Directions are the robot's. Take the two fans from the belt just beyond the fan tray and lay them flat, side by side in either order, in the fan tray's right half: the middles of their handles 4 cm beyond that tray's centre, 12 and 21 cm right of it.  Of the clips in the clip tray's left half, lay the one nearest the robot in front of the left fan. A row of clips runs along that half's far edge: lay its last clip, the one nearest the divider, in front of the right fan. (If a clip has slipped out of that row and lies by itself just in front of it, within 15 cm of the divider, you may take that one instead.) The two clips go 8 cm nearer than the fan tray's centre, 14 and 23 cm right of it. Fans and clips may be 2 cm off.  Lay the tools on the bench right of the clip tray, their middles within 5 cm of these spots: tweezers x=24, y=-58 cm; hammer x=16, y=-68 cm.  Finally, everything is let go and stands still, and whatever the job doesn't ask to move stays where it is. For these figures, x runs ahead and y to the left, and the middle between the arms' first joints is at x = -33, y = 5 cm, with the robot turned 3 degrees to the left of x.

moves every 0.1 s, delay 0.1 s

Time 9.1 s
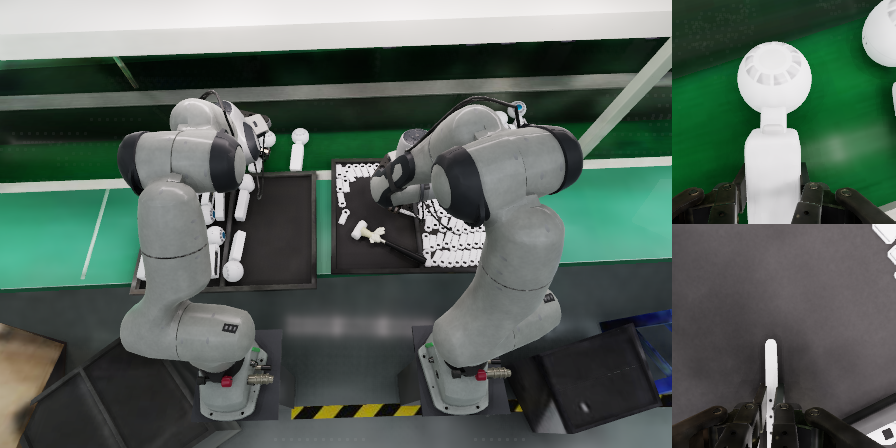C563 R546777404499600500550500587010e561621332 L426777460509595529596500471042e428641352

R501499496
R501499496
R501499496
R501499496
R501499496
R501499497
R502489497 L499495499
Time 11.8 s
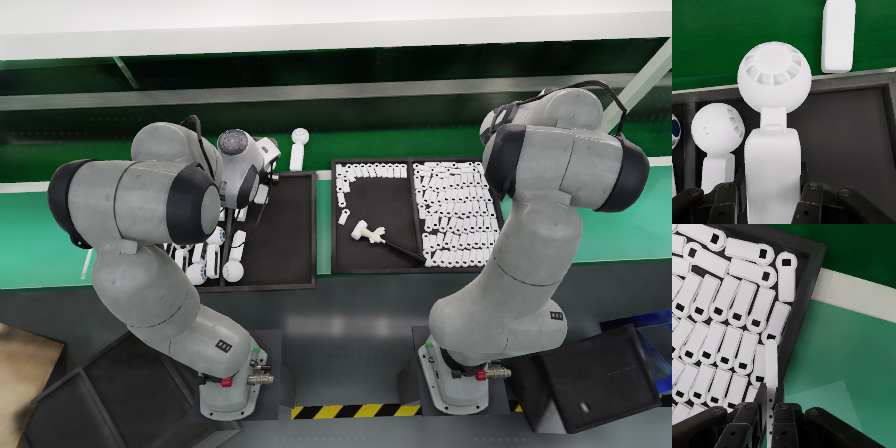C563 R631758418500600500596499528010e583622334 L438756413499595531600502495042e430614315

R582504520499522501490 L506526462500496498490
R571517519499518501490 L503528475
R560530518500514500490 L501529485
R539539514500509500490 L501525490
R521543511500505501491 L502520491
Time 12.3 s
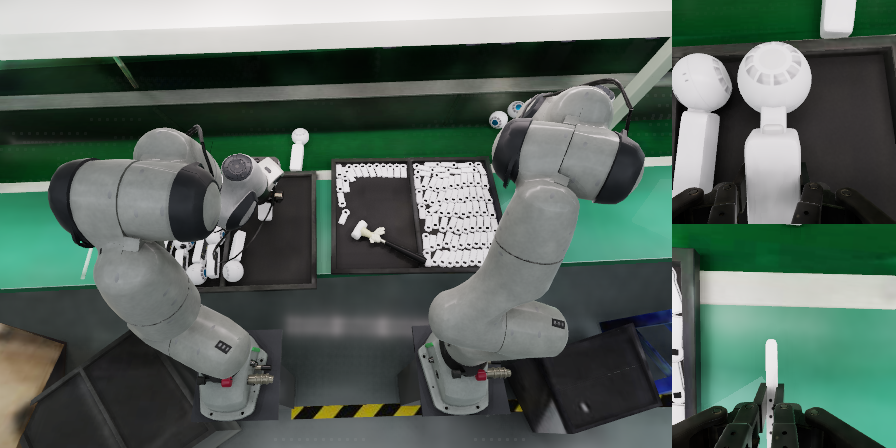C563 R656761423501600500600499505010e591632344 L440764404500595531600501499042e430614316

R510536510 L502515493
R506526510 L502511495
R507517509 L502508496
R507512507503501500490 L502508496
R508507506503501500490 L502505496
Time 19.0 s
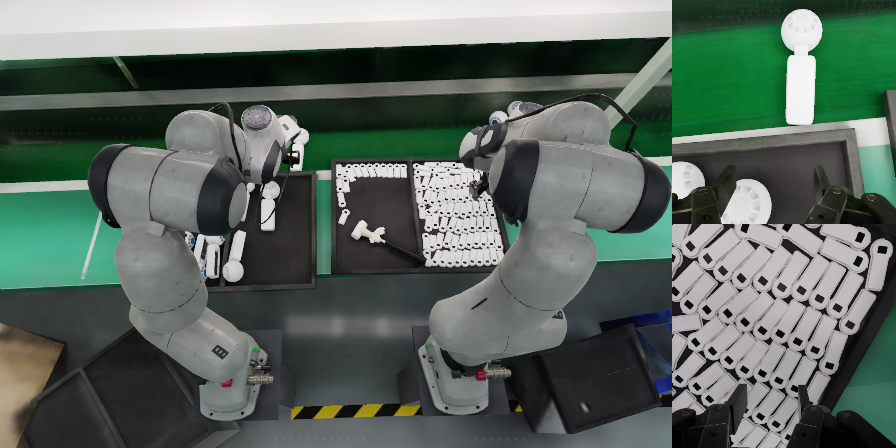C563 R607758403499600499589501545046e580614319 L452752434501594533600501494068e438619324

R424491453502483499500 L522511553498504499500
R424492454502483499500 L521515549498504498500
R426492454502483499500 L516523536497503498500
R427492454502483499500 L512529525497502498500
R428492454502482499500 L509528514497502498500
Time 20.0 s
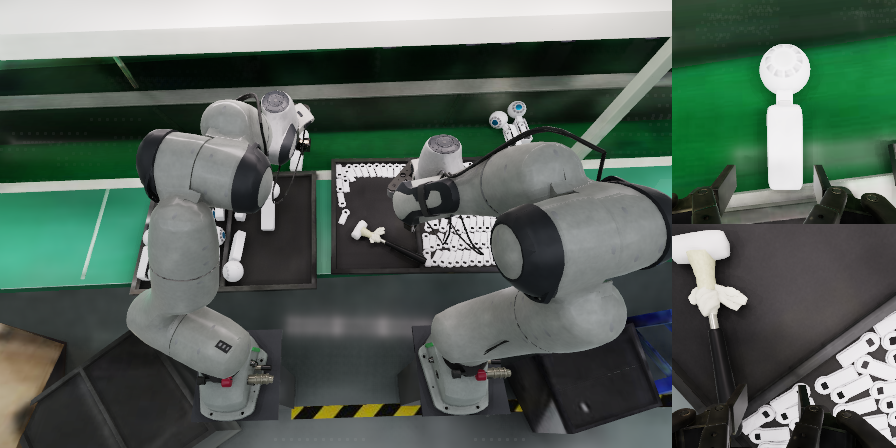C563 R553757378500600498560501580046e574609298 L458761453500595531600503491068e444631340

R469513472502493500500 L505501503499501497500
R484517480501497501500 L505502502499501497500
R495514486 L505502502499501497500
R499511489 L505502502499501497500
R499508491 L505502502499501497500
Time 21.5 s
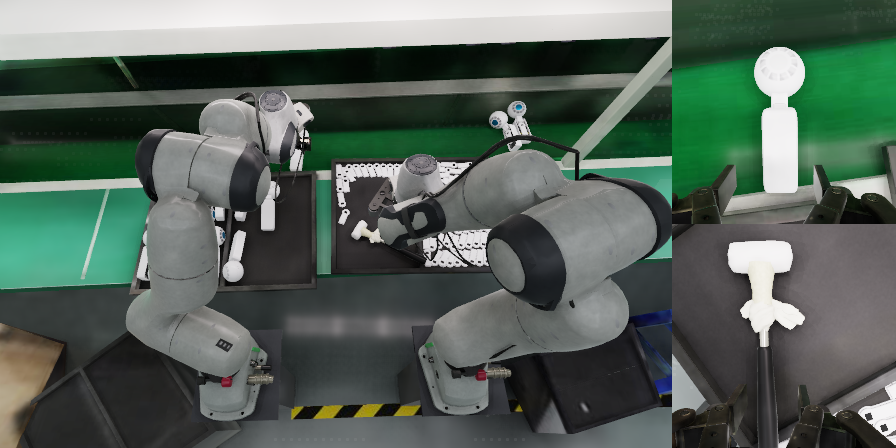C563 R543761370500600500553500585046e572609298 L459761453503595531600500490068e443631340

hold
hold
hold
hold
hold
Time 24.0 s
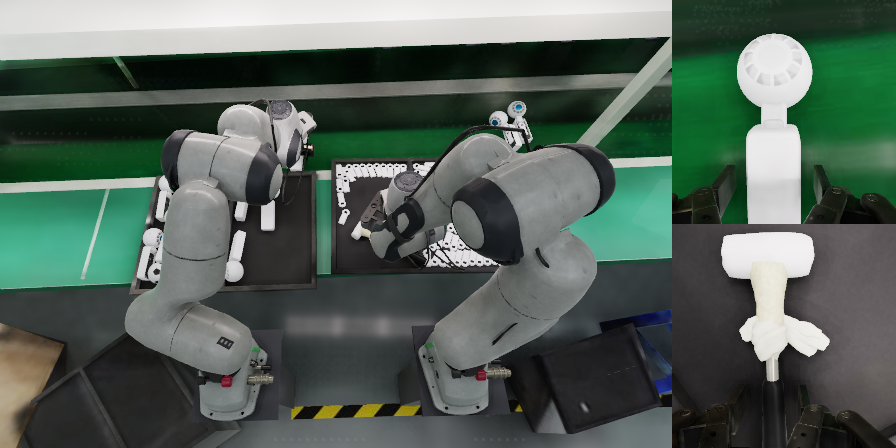C563 R538776370500600500553500585046e564613315 L460779460503596529600500491068e445644351

R496500503 L500498502
R496500503 L500498502
R496501503 L501498502
R496501503 L501499502
R496501503 L501499501
R496501503
R496501503
R497501503
R498501502
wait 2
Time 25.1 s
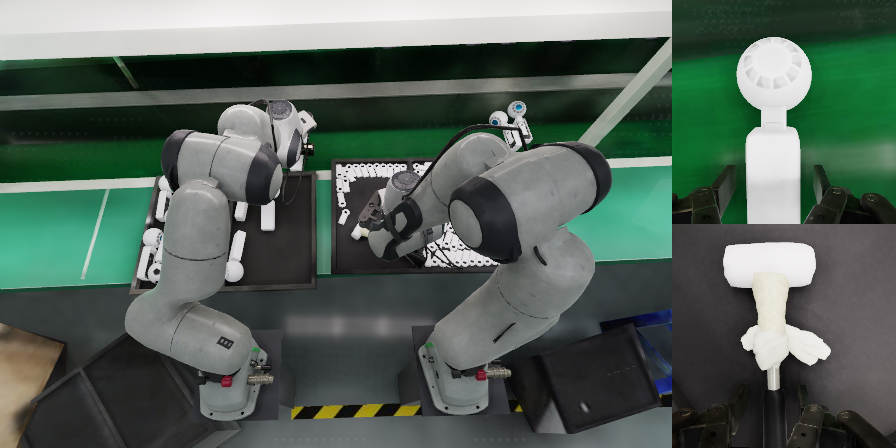C563 R536776370500600500552500585046e563614316 L461778461503595530600500491068e445645352

R502499500
R502499500
R502499500
R502499500
R502499500
R503499500
R503499500
R503499500500499499460 L499499499500500500460
R502499500500499499460 L499499499500500500460
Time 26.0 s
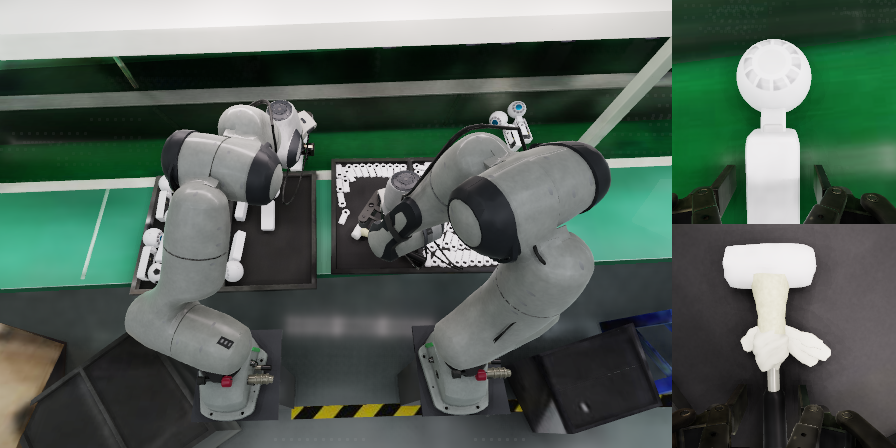C563 R536776370500600500552500585045e563614316 L461778461503595530600500491067e445645352

R502499500500499499460 L499499499500500500460
R502499500500499500472 L499500498500500500460
R503499500500499500483 L500500498500500500460
R503499500500499500483 L500500498500500500460
R503499500500499500483 L500499498500500500460
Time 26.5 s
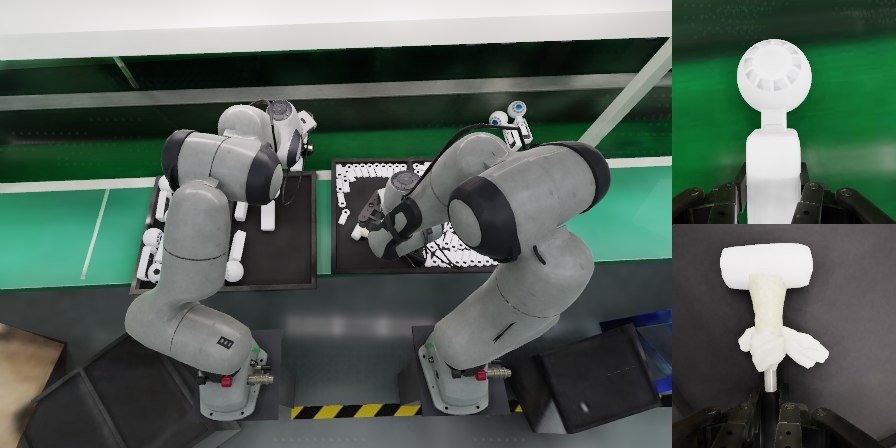C563 R536776370500600500552500585017e563614316 L461778461503595530600500491042e445645352

R503499500 L500499498
R503499500 L500499498
R503499500 L500499498
R503499500 L500499498
R502499500 L500499498
R502499500 L500499498
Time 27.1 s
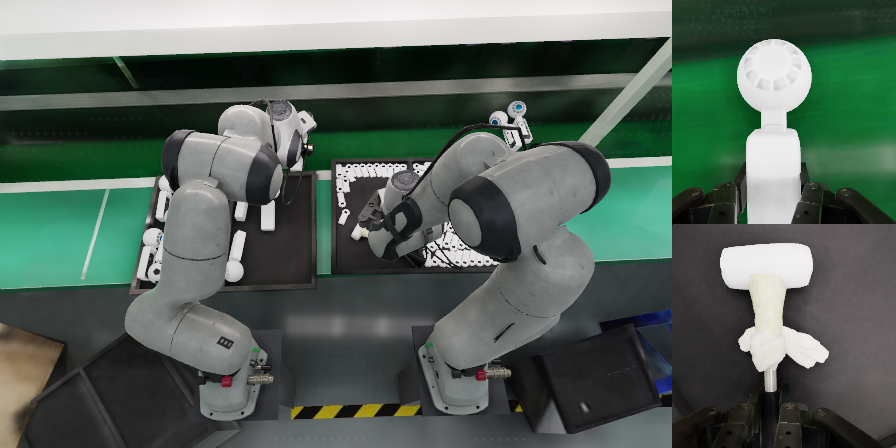C563 R536776370500600500552500585017e563614316 L461778461503595531600500491042e445645351

R502490499 L499494497
R502481499 L499488496
R508463500 L499477493
R514446502 L499467491
R534442507501503500490 L499453487
R552445510502507500490 L498443483
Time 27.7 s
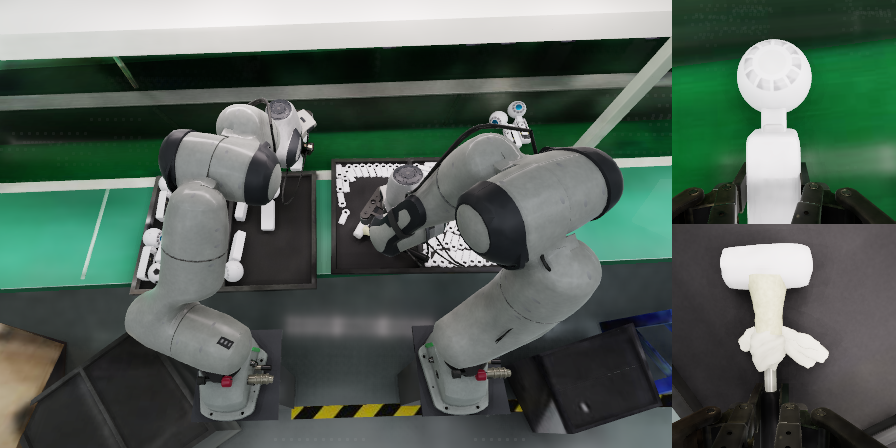C563 R539771371501600498552502585017e566612311 L461775461504595531600499491042e445642349

R569460510503511501490 L497440473
R578475508502513500490 L495440465
R580487506501513500490 L494451453498499502490
R577492506501513500490 L494462443498497502490
R574493508501513500490 L494476436498496502490
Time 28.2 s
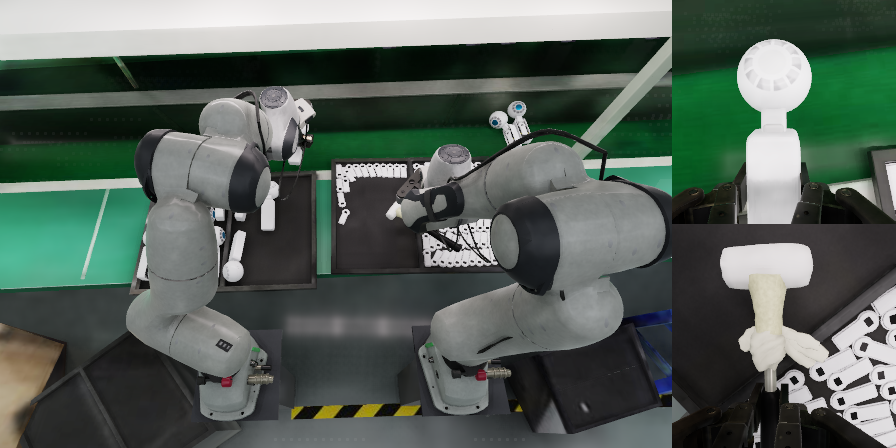C563 R565761377500600499565500576017e575609300 L462757453505595532599498490042e443630338

R573493511501513500490 L494486433499495502490
R573493515501512500490 L495490434500495502490
R574494518500512500490 L495491436501495502490
R576496519499512499490 L496490437501496501490
R577499520498513499490 L497489438501496500490
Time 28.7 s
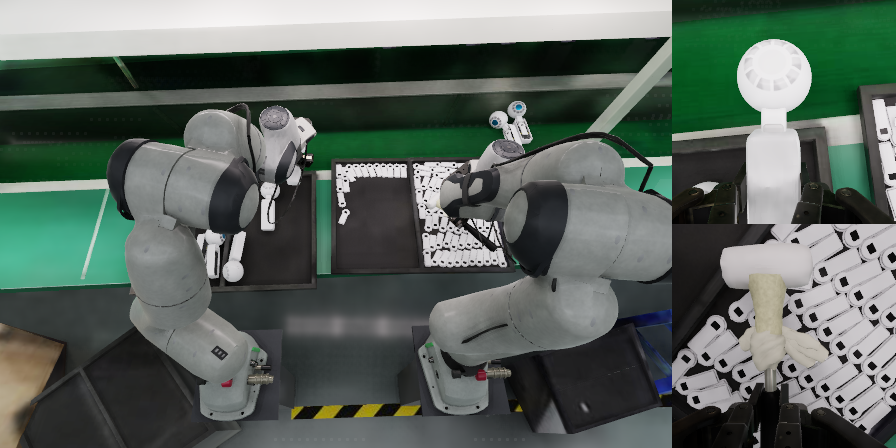C563 R593759381500600501577500563017e580610301 L462755430502595530600500494042e441620324

R577501521498513500490 L498488439501496500490
R576502521498514500490 L498487439501495500490
R575502522499514501490 L499494444501495499490
R575502523499514501490 L499501448501496498490
R575501523499514501490 L499514465501497498490
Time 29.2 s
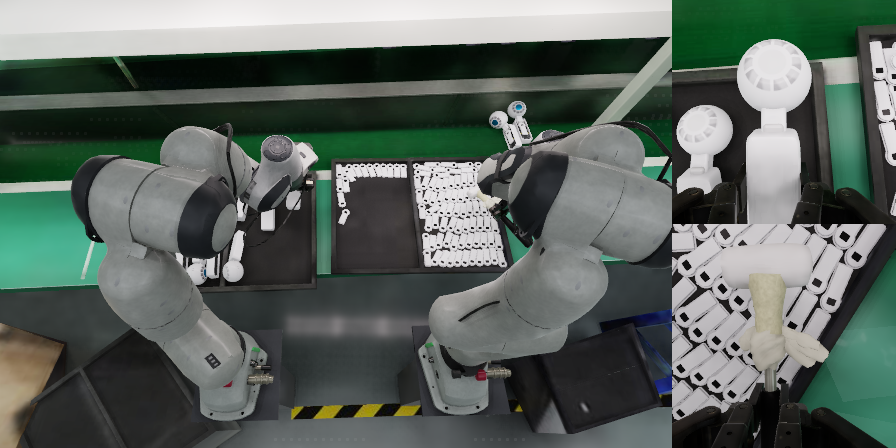C563 R623759387501600501588499548017e584612311 L463756408499595530600501498042e437614313

R575501524499514501490 L498525480
R575501524499514501490 L497527494
R576501525499514501490 L497529504
R576500526499514501490 L498525509
R577500526500514502490 L499521511502499502490
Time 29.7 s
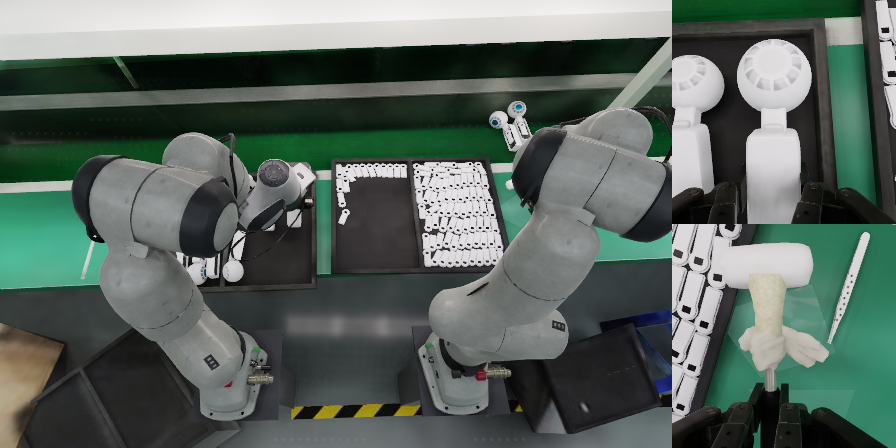C563 R651760392501600500595499531017e591618324 L463764398502596529600498499042e437614314

R577500527500514502490 L500516512502499502490
R578499528500513501490 L500511514502499502490
R567511527500511501490 L501509515
R556522526501509501490 L500508515
R533531523501505502490 L501506515
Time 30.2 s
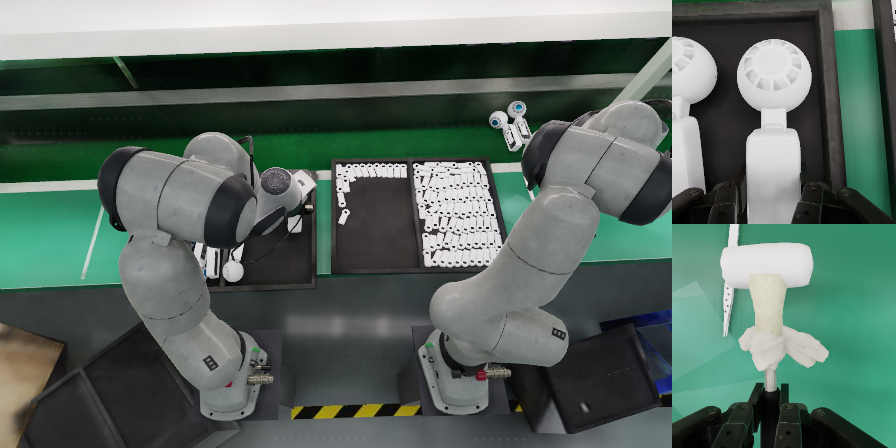C563 R680761397501600499599499514017e601628336 L462770397502596529600498499042e443617319

R515535520 L501504514
R503528518 L501502514
R499518517 L501501514
R500509517 L501500514
R501505516503500499490 L501500514
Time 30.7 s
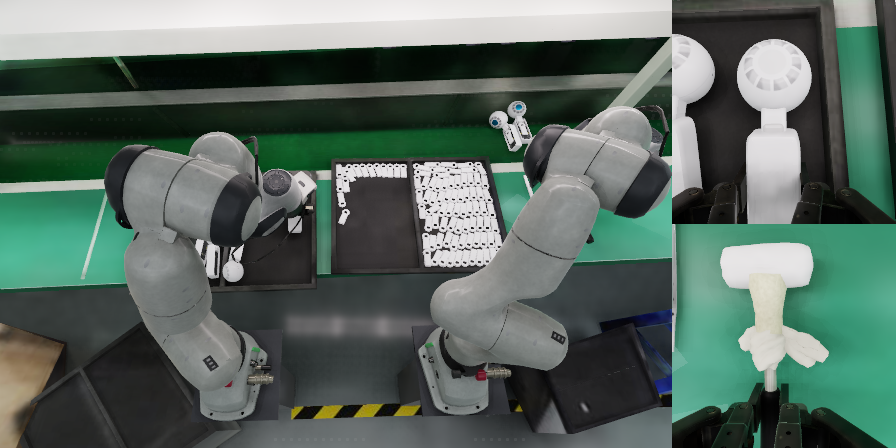C563 R685774398499600497599501511017e607638344 L462772397501596529600499499042e444618320

R502500515503500499490 L501500514
R502497514503500499490 L501500514
R501495514503500500490 L500500512
R501494514503500500490 L500501509
R501494514503500500490 L499501504
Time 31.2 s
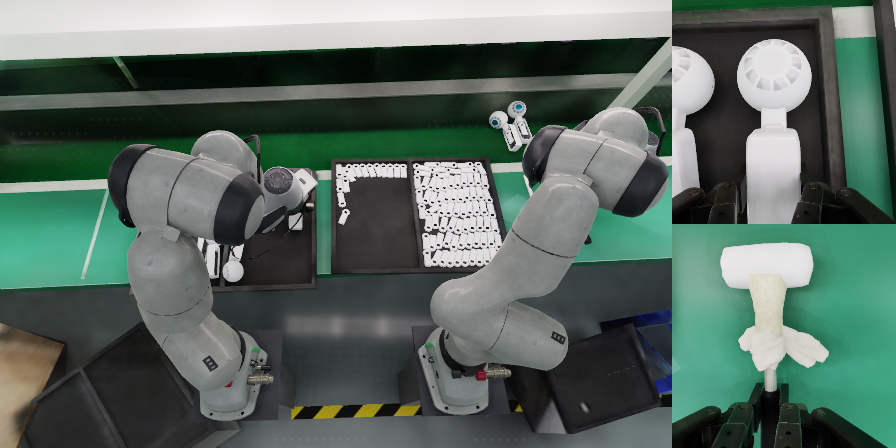C563 R685776399500600497599501511017e608640345 L463771400501595531600499500042e445619321

R501494514503500500490
R501494514503500500490
R500495512
R500497508
R499499504
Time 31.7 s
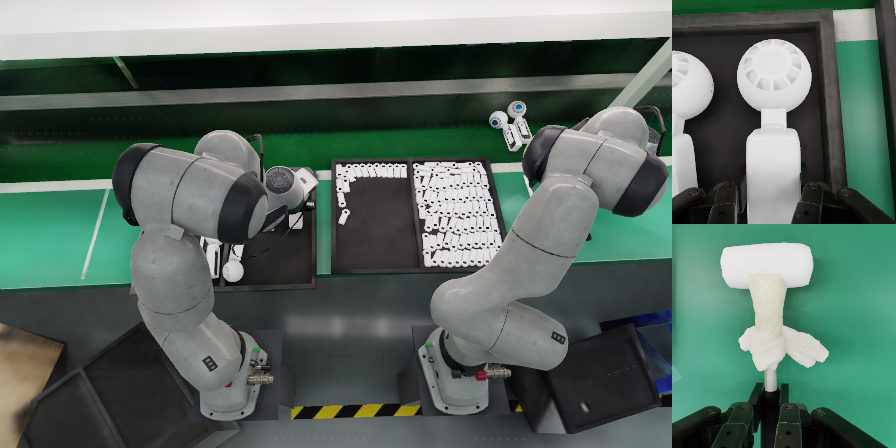C563 R686775402500600499599500511017e608640345 L463772401500595531600500500042e446619321

R498501501
R498501500
R498501500
hold
hold
hold
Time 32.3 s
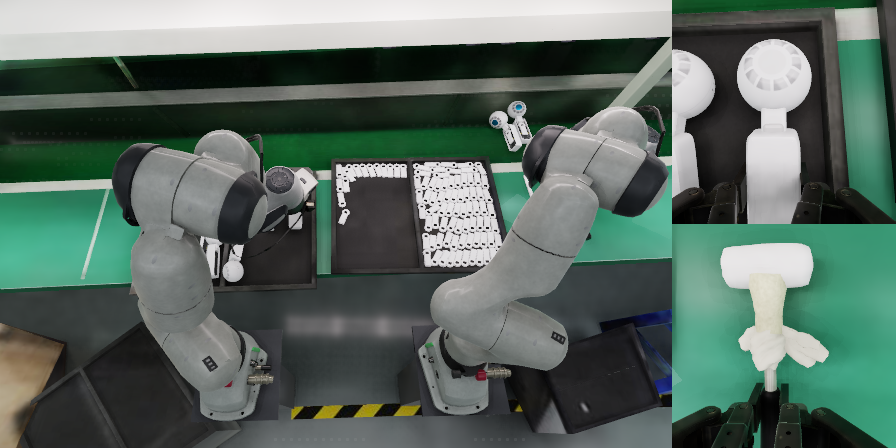C563 R686775402500600500599500511017e608640345 L463772401500595531600500500042e446619321

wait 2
R499502500 L500501499
R499504500 L500503499
R500506499 L500506499
R501507499 L500508499
R502505499500500500529 L500508499500500500527
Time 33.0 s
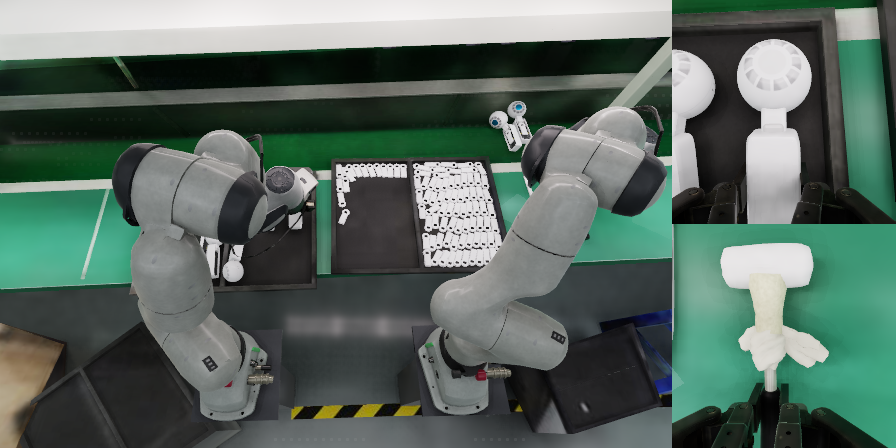C563 R685776403499600500599501511017e608640345 L463772401500595531600500500042e446619321

R502503500500500499529 L500508499500500500527
R503501500500500499529 L500507500500500500527
R502501499500500499518 L500507500500500500518
R501502498500500499506 L500506500500500500506
R501503497 L500506500
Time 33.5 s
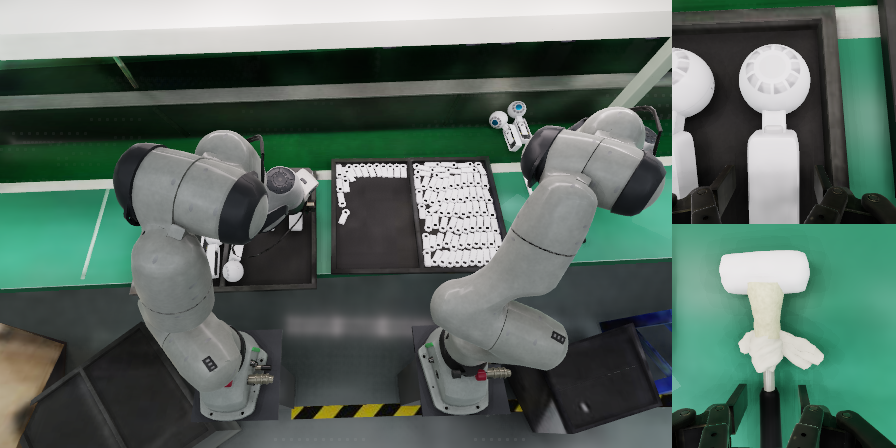C563 R685776403500600500599501511046e608641346 L463772400500595531600500500068e446619321

R501503497 L500507500
R501503497 L500507500
R501503497 L500506500
R501503497 L500507500
R501503497 L500507500
R500503497 L500506500
R500494497 L500501500
R499484497 L500495500
R490469501500499500508 L500483500
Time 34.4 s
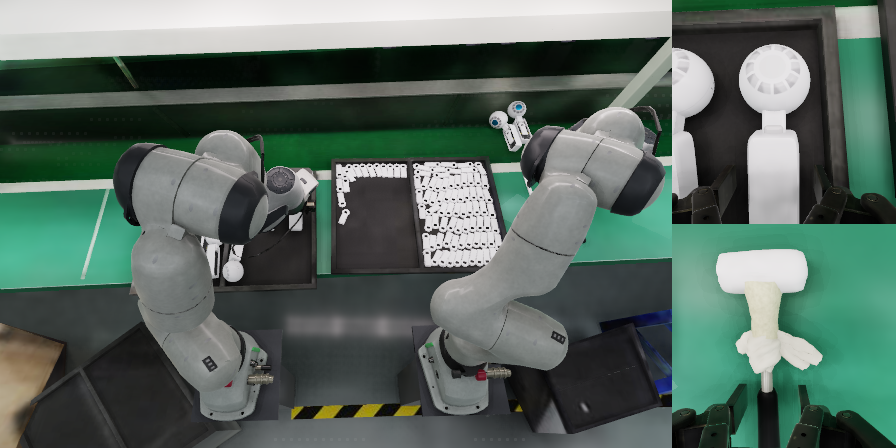C563 R686777403500600500599500511046e608641346 L463772401500595531600500500068e445619321

R480456506500497501508 L500472500
R458457515499490502507 L499457498
R438464518497484502500 L498445496
R425476519496479502500 L491439493
R419486519496476502500 L485437490
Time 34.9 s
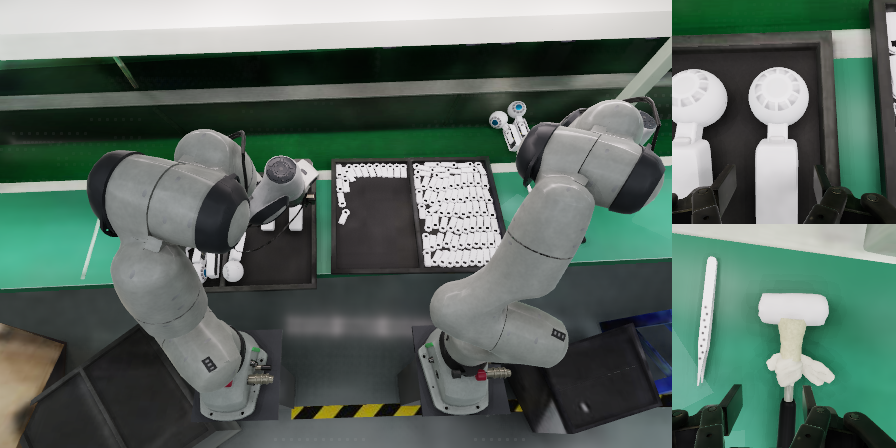C563 R678768410500600501598500520054e603636344 L462762403498595531600502502068e438615314

R419491518496475503500 L473445484499502498500
R423492517496475502500 L463453479499503498500
R427490516496475501500 L453465476499503497500
R429489517496475501500 L448473475499502497500
R429488517496475501500 L446479475498502497500
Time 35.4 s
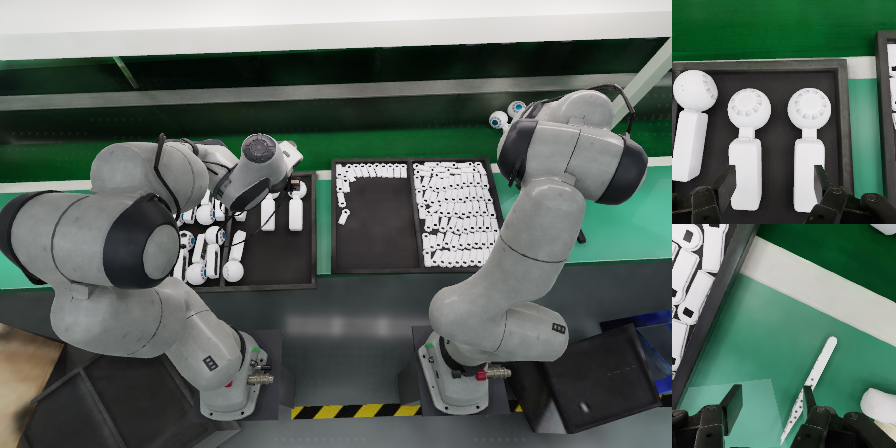C563 R649768422498600498588503548054e594633345 L451743401497595531600502503068e419610298

R429488517496475501500 L447481475498502498500
R430488517496475501500 L448481477499503498500
R431488517496475501500 L449480478500503498500
R432488519496475501500 L449480479500503498500
R434487521496475501500 L450479479500502497500
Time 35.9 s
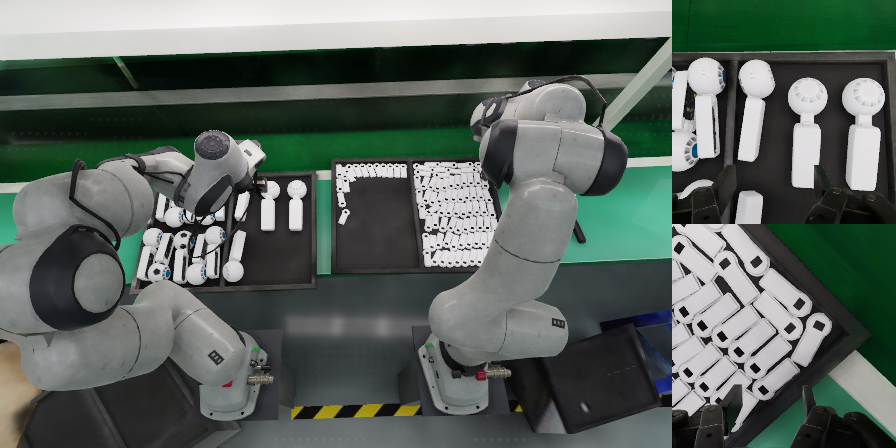C563 R621768432496600495569506572054e586632346 L429737396496596528600502505068e405611282

R436488523496475500500 L451479480500502497500
R437490525496475500500 L451479480501502498500
R438493526496475499500 L451479481501503498500
R439496528496475499500 L452480481501503498500
R440499530496475499500 L452479482501503498500
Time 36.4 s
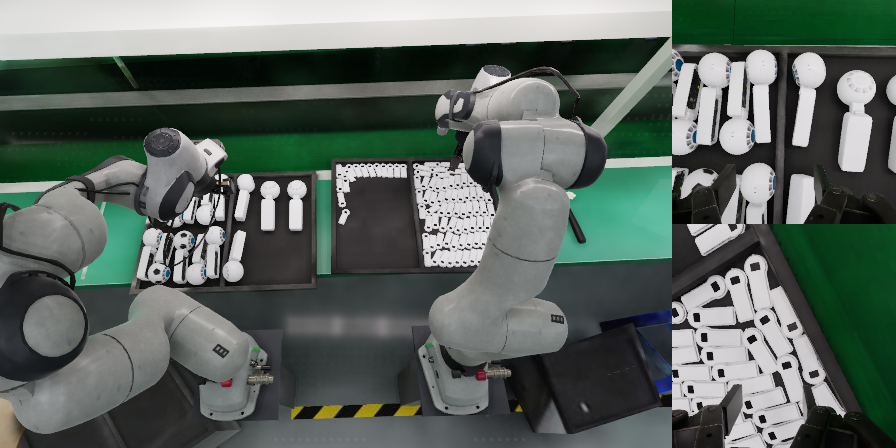C563 R593765441495600492543510590054e579633348 L408731390497597526600502507068e397616267

R440500532496475498500 L451478484501503498500
R441501533496475498500 L450477486502502499500
R442500534497475498500 L449476489
R449504531497478498500 L454477490e494517471
R456507529497481498500 L458479492501503500500e495515477
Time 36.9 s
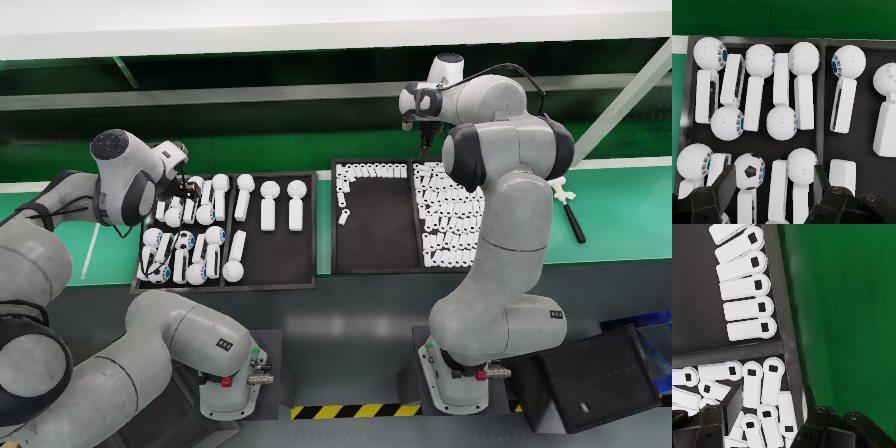C563 R567765451496599488514512598054e573640354 L389725384498597525600500507068e394622255

R475513521497487498500 L468482494
R491517514498493497500 L475484496501503500500
R504513509499496497500 L485487498502503501500
R509506505499498497500 L493490499502503501500
R509499505499498497500 L498492500502503501500
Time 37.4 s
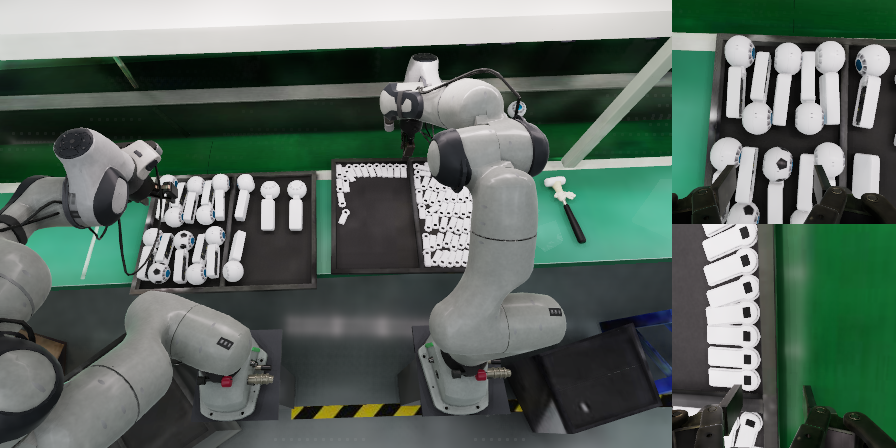C563 R556771455497599486501514599054e569648360 L377722381499597524600499508068e393625250

R508494505500499497500 L500492500502503501500
R508493504500499497500 L500492500502503501500
R509494502500499497500 L500492500502503501500
R509495502499499497500 L500492500502503501500
R509495501499499497500 L500492500502503501500
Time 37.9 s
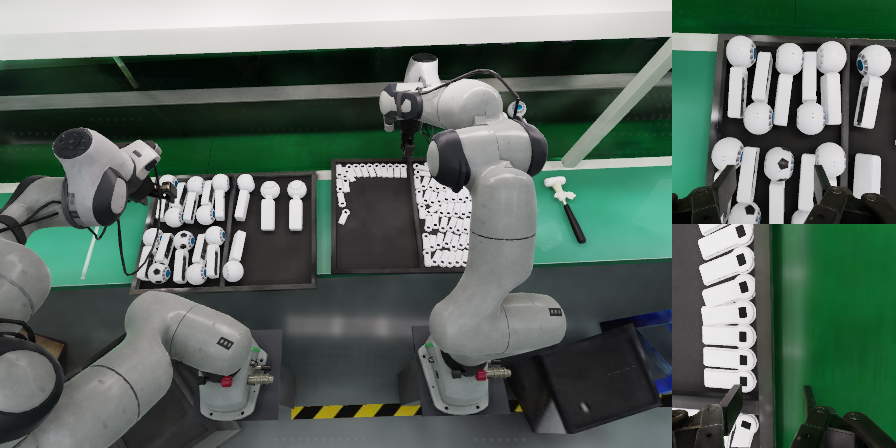C563 R556771456497599486501514599054e569649360 L377722381499597525600499508068e393625250

R509495502499499497500 L500493500502503501500
R509495501499499497500 L500494500
R509495501499499497500 L501496499
R508495501499499497500 L502499499
R508495501499499497500 L503500499
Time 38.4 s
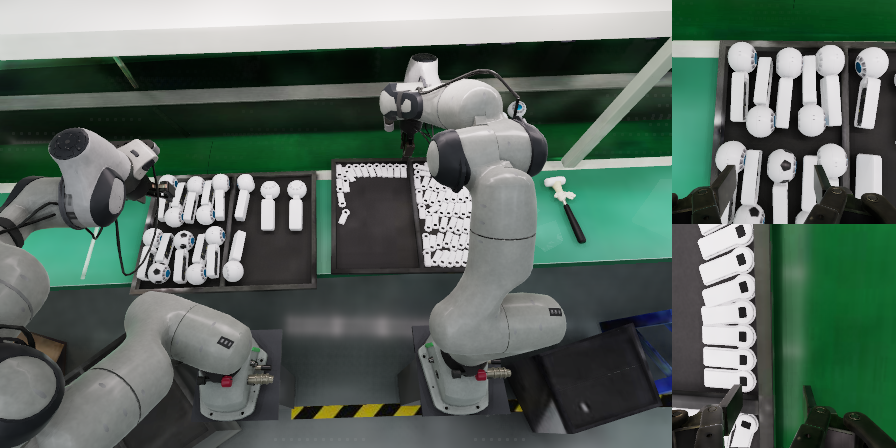C563 R556771456497599486501514599054e569649360 L376720381498596526600500506068e393626249

R508495501499499497500 L503500499
R509495501499499497500 L503500499
R508495501499499497500 L503500499
R507496501 L503500499
R505496501 L503501499
R505497500 L502501499
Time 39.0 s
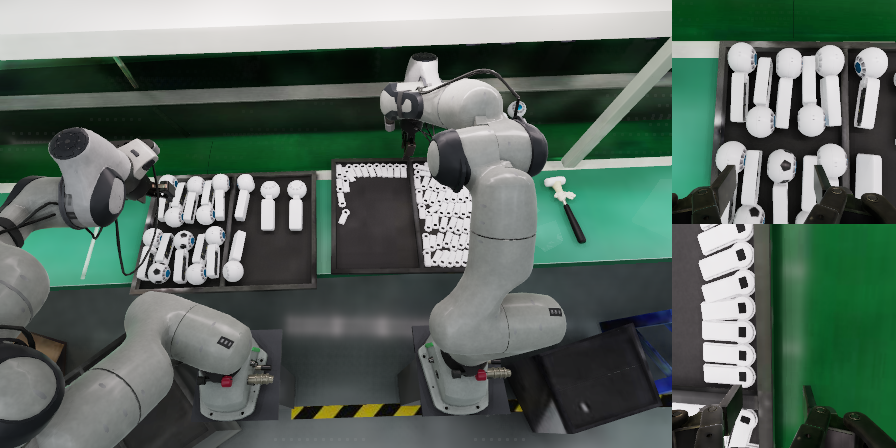C563 R557771457498599486500514599054e569649360 L377719381498596526600500506068e393626248

R504497500 L502501499
R504497500 L502501499
R504497500 L502501499
R504497500 L502501499
R503497501 L502501499
R502498501 L502501499
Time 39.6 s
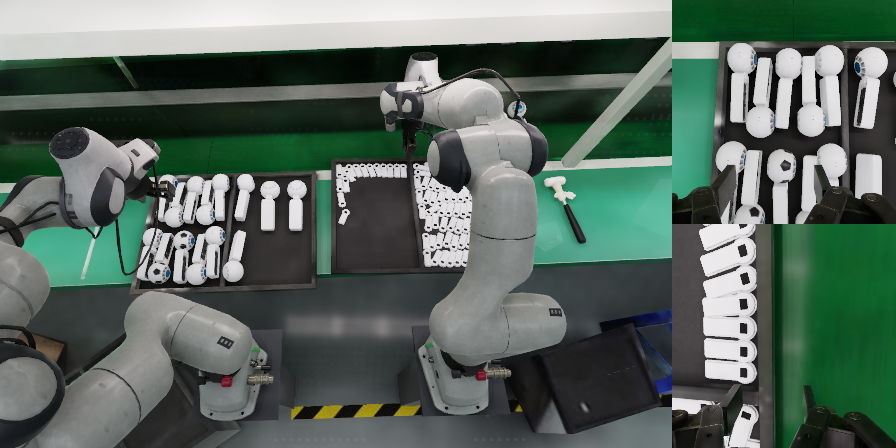C563 R558770456499599486500514599054e569649360 L377719381498596526600501505068e393626248

L501502499
L502502499
L502502499
L502501499
hold
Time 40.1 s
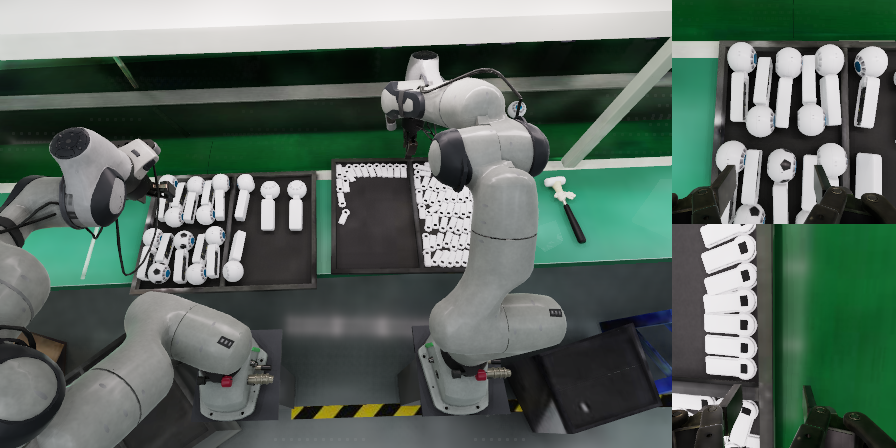C563 R558770457500599486499514599054e570649360 L377719381498597526600501505068e393626248

hold
hold
hold
hold
hold
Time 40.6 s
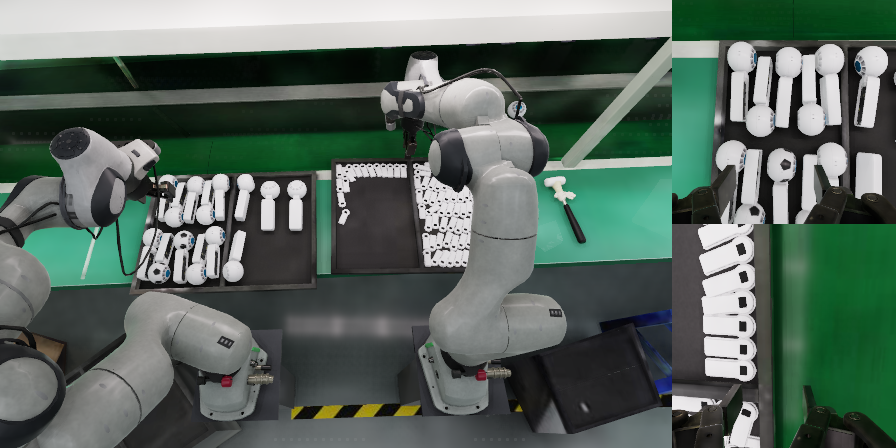C563 R558770457500599485501515599054e570649361 L377720381498597526600501505068e393626248

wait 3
R495505501
R491511501
R492510501
R493513504
R496513507
R497511507
R498510508
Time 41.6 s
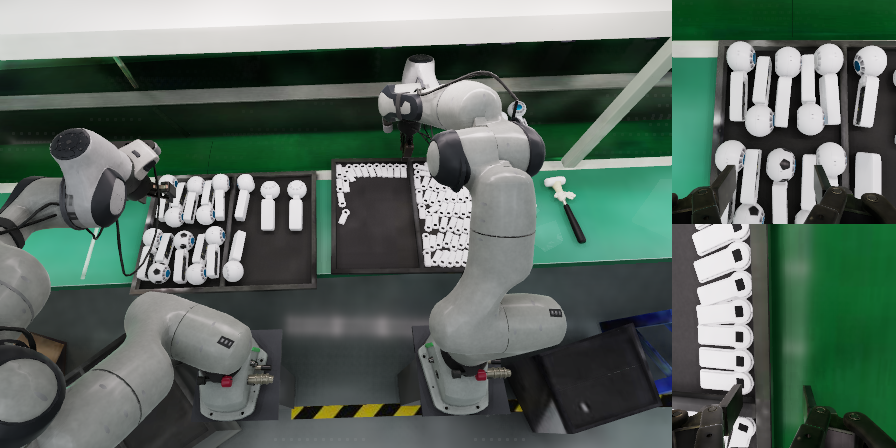C563 R556774457499599484501516599054e569652362 L377720381498596526600501505068e393626248

R498510507
R498507507
R498506506
R498506505
R498506504
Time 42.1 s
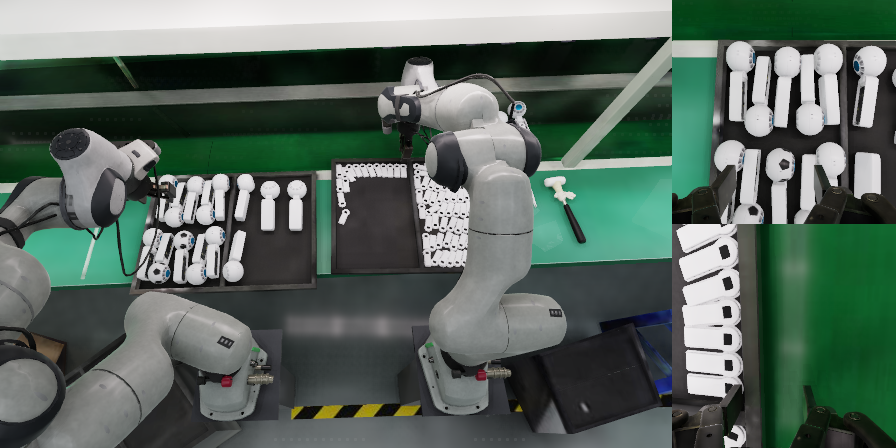C563 R556777458499599484501516599054e569655363 L377720381498596526600500505068e393626248

R498506503
R498506503
R498506503
R498505504
R498504505
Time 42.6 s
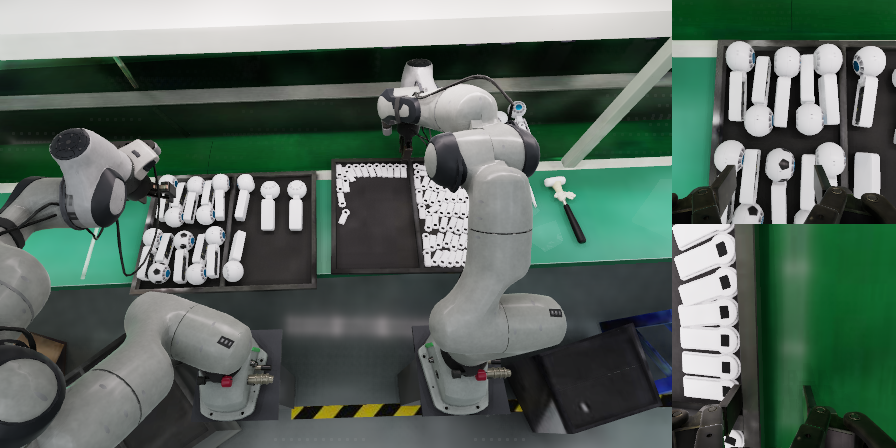C563 R556778457499599484501516599054e569656364 L377720381498596526600500505068e393626248

R498503505
R498502505
R498502504
R498502504
R498503504
R498503504
R498503504
R498502504
R498502504
R498502504
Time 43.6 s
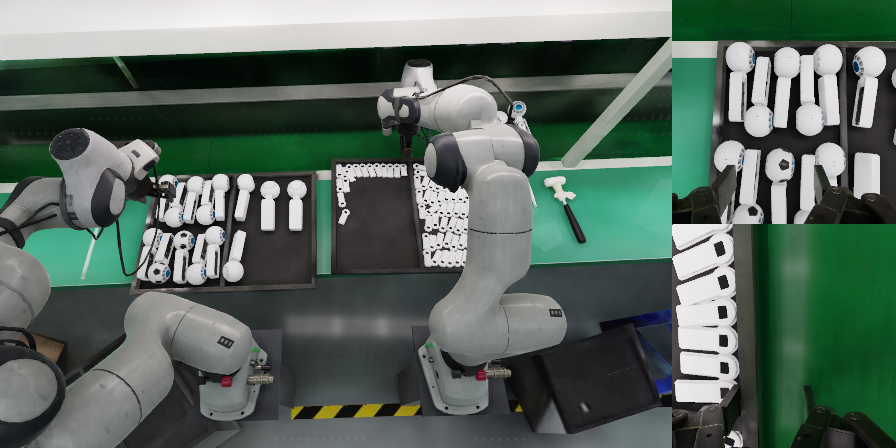C563 R556778458499599484501516599054e569656364 L377719381498596526600500505068e393626248

R498503503
R498502503
R498502503
R498502503
R498502503
R498502503
R498502503
R498502503
R498502503
R498502503
R498501500
R498500498500500500500
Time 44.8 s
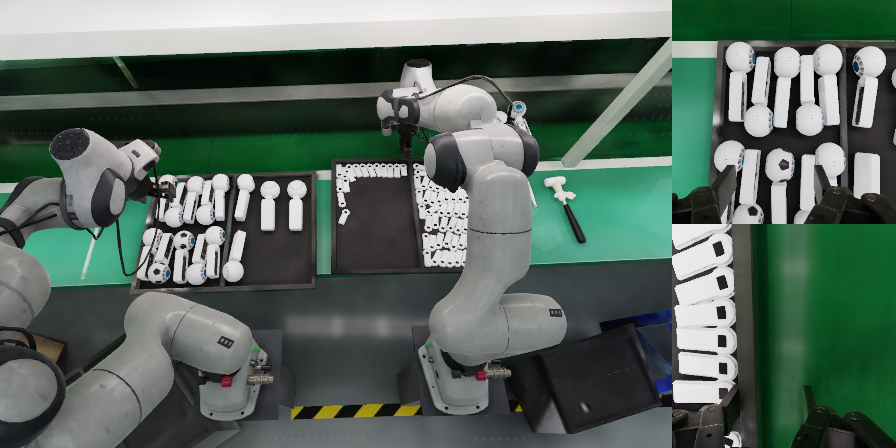C563 R556778458500599484500516599054e569656364 L377719381499596526600500505068e393626248

R498500495499500500500
R498500491498500500500
R497501488496500500500
R497501485495500500500
R497501484495500500500
R497501481494500500500
R497501478492501500500
R497501478492501500500
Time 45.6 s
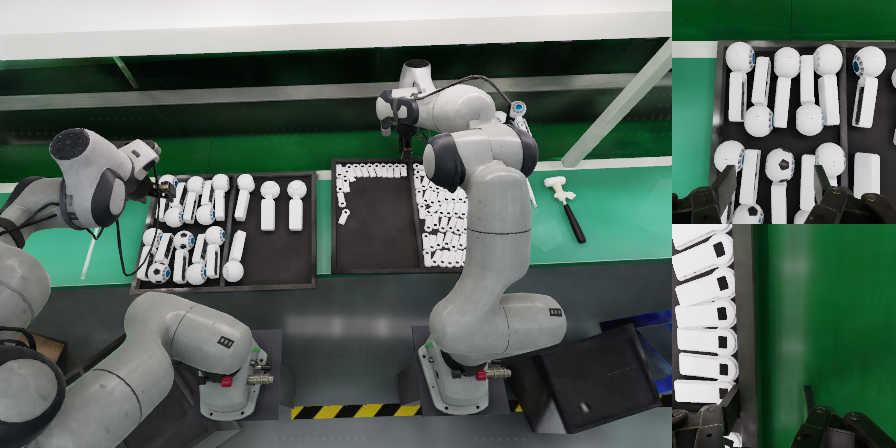C563 R555778458500599484500516599054e568656364 L377719381499596526600500505068e393626248

R498501479493500501500
R498501481494500501500
R499500483494500501500
R499500483494500501500
R499500483494500501500
R499500483494500501500
R499500483494500501500
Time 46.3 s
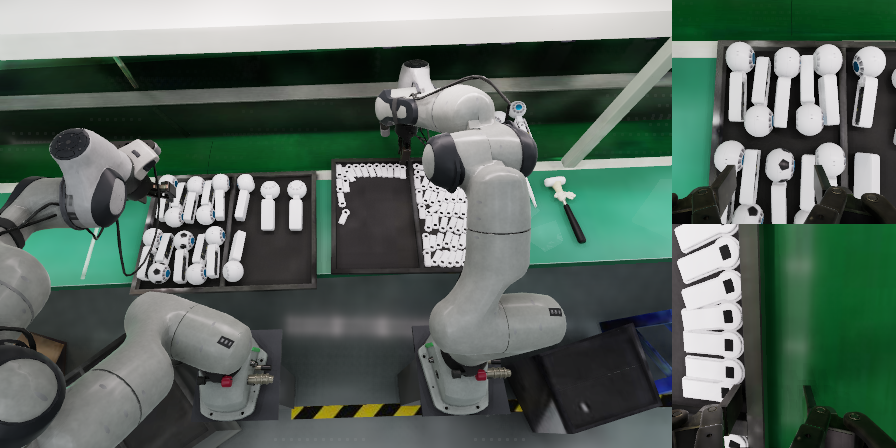C563 R555779456501598482501518598054e568656364 L377719381499596526600500505068e393626248

R500500486495500501500
R500500490497500501500
R500500495
R499500497
R499499498
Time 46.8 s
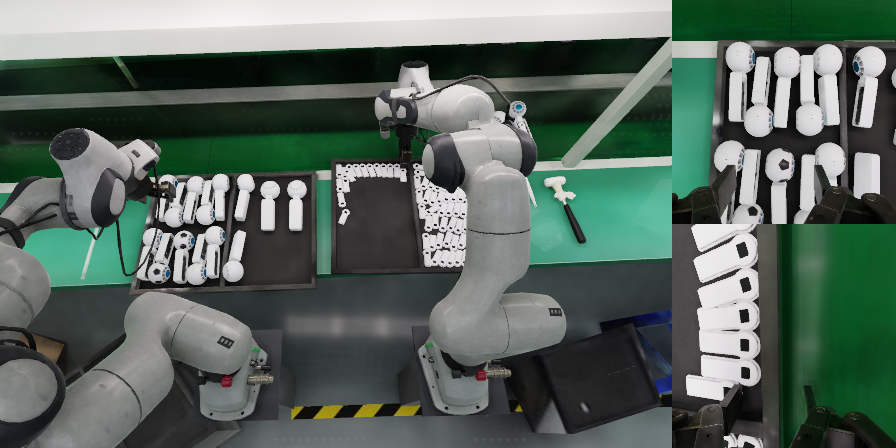C563 R555779453501597478500522597054e568656364 L377719381499596526600500505068e393626248

R499499498
R499499498
R499499498
R499499498
R499499498
R499499498
R499499498
R499499498
R499499498
R499494498
R499488498
R499479498503500501500
R500469499506500501500
R501468489511499500516
R502470482513499500516
